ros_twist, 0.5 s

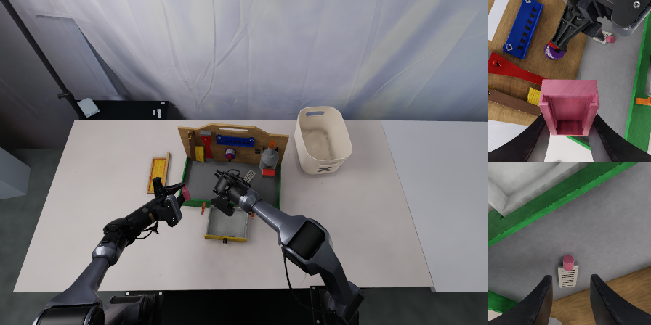R 377 -8 111, 40 -16 -90, 57 81 11, 32. L 324 174 192, 70 -57 -43, -62 -18 -76, 34. Camera -7 -1 988, 48 -3 -88, -2 -100 2

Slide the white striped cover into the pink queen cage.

right_twist: {linear: {x: 0.001, y: 0.000, z: 0.000}, angular: {x: 0.00, y: 0.00, z: 0.00}}
right_gripper: {position: 0.032}
left_twist: {linear: {x: 0.000, y: 0.000, z: 0.000}, angular: {x: 0.00, y: 0.00, z: 0.00}}
left_gripper: {position: 0.000}
